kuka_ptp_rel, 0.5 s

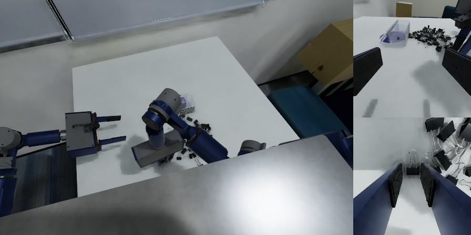R joints -74 114 47 -89 -7 117 34, 322 -8 18, 1 0 -100, 19 -98 0, 25. L joints -94 -86 98 -103 -70 81 69, 464 124 85, 12 -93 -35, -99 -12 0, 86. Torso joints 495. Base. Head -14 58. Camera 117 -14 655, 51 -13 -85, -24 -97 0

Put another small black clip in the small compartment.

R: PTP_REL {A1 -0.30, A2 -0.23, A3 0.00, A4 0.42, A5 0.00, A6 -0.76, A7 0.00}
R: GRIP(24.6)
